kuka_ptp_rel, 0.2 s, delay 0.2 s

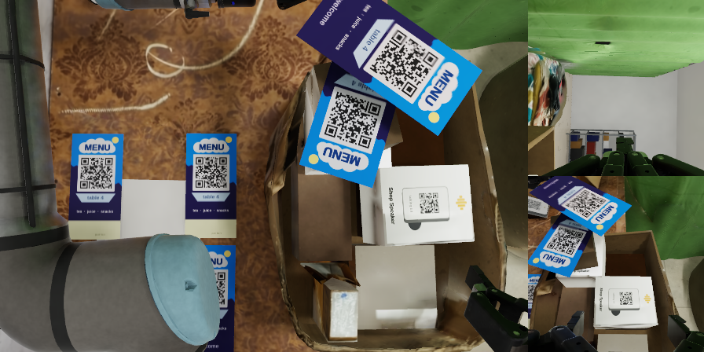R joints -73 -54 -111 -76 82 -163, 379 -282 429, 49 1 -87, -3 -100 -2, 88. L joints -86 -146 -27 -187 3 -91, 759 -121 359, 3 -100 0, 2 1 100, 2. Camera 444 1 859, 9 -4 -99, 0 -100 4

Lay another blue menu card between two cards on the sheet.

L: PTP_REL {A1 -0.11, A2 6.02, A3 -9.94, A4 2.12, A5 -11.97, A6 0.64}
L: GRIP(0.0)
